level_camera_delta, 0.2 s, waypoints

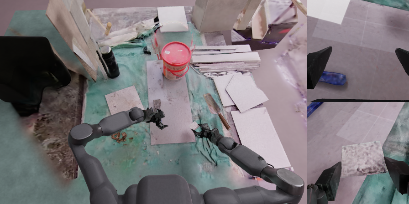R 288 1302 407, -46 67 59, 79 0 61, 64. L 68 1245 442, 67 73 14, 26 -5 -96, 88. Camera 1383, -2 90 43, 100 2 0

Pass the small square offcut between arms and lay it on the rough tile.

R465490495500467500458 L515500490504528495501
